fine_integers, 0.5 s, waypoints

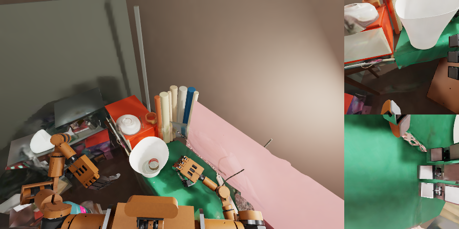R 375 -144 16, -1 -1 -100, -100 -7 1, 48, tips -130 -49 135, -163 -117 126, -122 -131 128, -99 -157 116. L 338 434 194, 78 3 -63, 1 -100 -3, 121, tips -132 38 143, -216 178 107, -192 209 104, -162 233 93. Camera -52 -51 1210, 66 0 -75, 3 -100 3
37524,-14366,1583,22896,-21348,-41,4757,-12980,-4894,13548,-16299,-11680,12593,-12151,-13139,12813,-9901,-15735,11633,33755,43407,19352,-28043,73,-13407,12100,-13160,3766,14318,-21647,17795,10665,-19193,20912,10402,-16156,23289,9344

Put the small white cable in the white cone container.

37430,-14343,3012,22891,-21369,-48,4606,-13010,-4876,13555,-16334,-11706,12588,-12107,-13101,12805,-9843,-15683,11634,33761,43404,19358,-28044,77,-13420,12100,-13164,3754,14323,-21588,17752,10718,-19182,20903,10413,-16146,23281,9356
